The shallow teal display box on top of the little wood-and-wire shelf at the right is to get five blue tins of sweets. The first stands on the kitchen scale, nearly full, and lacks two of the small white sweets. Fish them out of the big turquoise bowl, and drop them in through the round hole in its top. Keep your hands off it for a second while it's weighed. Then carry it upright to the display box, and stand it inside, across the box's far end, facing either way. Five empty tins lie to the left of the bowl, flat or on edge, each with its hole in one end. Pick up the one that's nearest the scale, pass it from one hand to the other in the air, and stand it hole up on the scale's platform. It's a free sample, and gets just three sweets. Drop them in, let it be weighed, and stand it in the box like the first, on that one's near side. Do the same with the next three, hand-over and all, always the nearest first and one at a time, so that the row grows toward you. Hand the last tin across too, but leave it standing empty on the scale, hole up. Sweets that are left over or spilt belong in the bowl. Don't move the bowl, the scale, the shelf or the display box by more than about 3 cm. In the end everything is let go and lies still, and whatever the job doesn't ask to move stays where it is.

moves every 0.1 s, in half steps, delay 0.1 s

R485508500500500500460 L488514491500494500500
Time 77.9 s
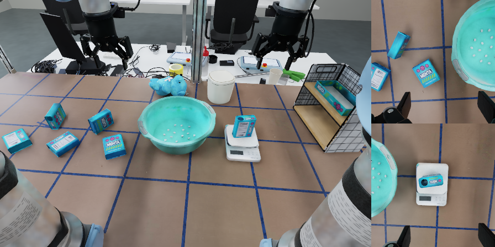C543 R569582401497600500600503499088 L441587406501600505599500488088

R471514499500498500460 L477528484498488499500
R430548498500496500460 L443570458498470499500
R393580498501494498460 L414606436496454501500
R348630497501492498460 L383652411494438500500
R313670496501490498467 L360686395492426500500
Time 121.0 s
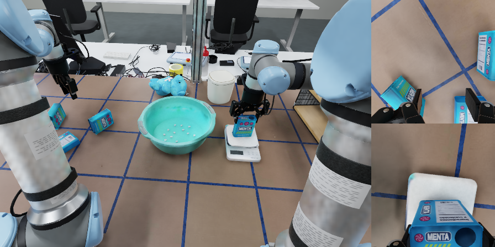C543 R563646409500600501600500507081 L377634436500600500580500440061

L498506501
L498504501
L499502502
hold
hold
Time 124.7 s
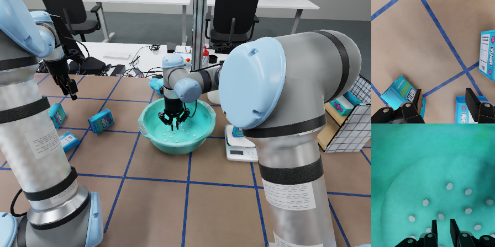C543 R489662417500600501597500525021 L376635436500600499580500440061

R499506498
hold
hold
hold
hold
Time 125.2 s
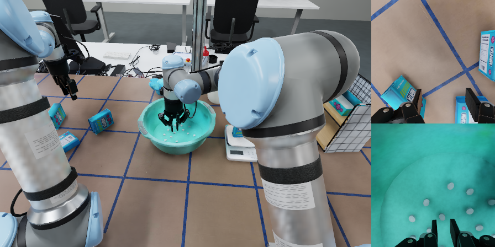C543 R489663417500600500597500525021 L376635436500600499580500440061

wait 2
R501502504
R500506506
R500516506
R500526506
R501532504
R501534504
R502530501
R502524501
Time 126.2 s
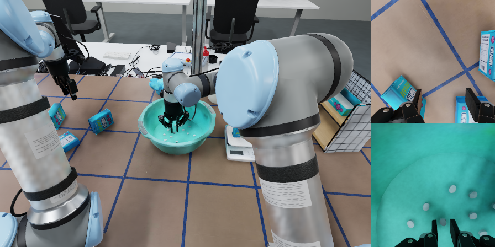C543 R489667417500600500597500525021 L376635436500600499580500440061

R502512501501500498479
R502504501501500498479
R502500501501500498479
R500498500500500500480
R499498502500500500493
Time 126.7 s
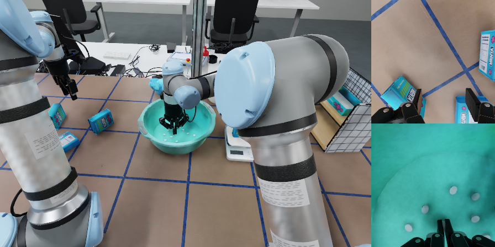C543 R489669417500600500597500525007 L376635436500600499580500440061

R499498502500500500493
R499484502500500500493
R499470502
R515428500
R529388499500502500493
R570348494500506500493
R608320491500508500493
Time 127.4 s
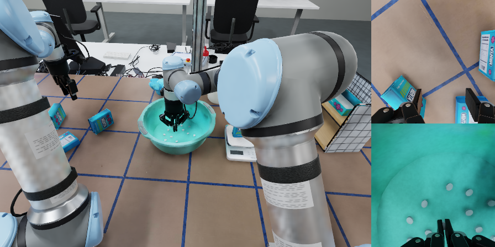C543 R490662417500600500597500525007 L376635436500600499580500440061

R653326485500510500493
R688342479500512500493
R711382477500514500493
R724418475500514500493
R730452474500514500493
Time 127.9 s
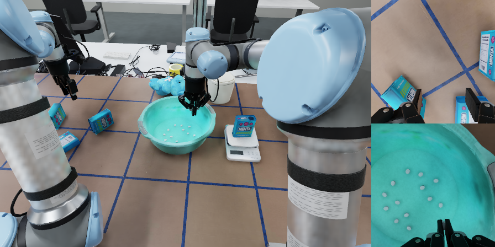C543 R516637415500600500598500519007 L376635436500600499580500440061

R733474473500514500493
R730486474502514501493
R726494475502514501493
R701496477502512501493
R675498480500512500493
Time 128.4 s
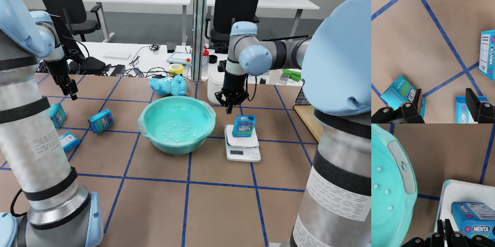C543 R548634412500600500599500512007 L376635436500600499580500440061

R628504484500508500493
R590508489500506500493
R556516492
R530520496
R515516498
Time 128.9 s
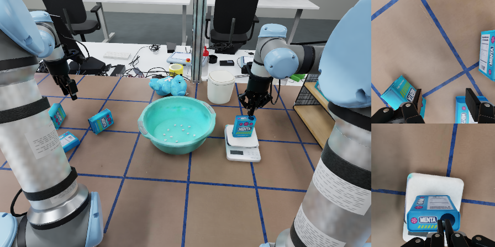C543 R567635410500600500600500508007 L376635436500600499580500440061

R509512498
R504508499
R502506499
hold
hold
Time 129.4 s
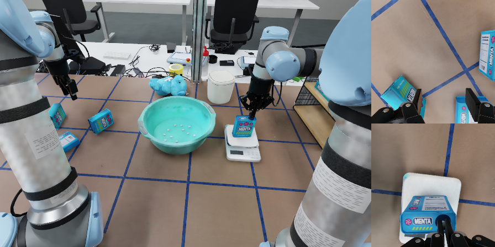C543 R568636410500600500600500508007 L376635436500600499580500440061

hold
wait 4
R500498500500500500514
R500498500500500500514
R500490500500500500514
R500482500500500500514
